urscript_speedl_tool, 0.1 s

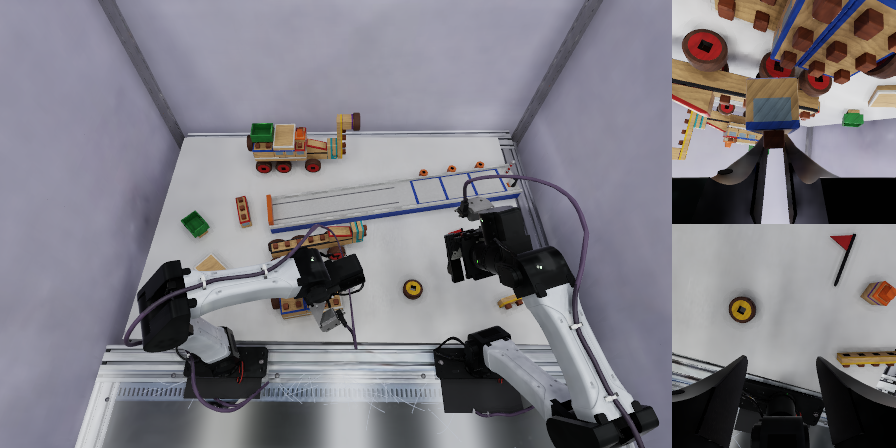R 273 762 348, -14 82 56, 96 -2 27, 66. L -91 825 375, -13 88 47, -87 12 -47, 13. Camera 960, -2 86 51, 100 2 0

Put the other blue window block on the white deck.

speedl(in_tool([0.000, 0.000, 0.000, 0.00, 0.00, 0.00]), a=5) # right
rq_move(53) # right
speedl(in_tool([0.122, -0.064, 0.057, 0.00, 0.04, 0.63]), a=5) # left
rq_move(255) # left
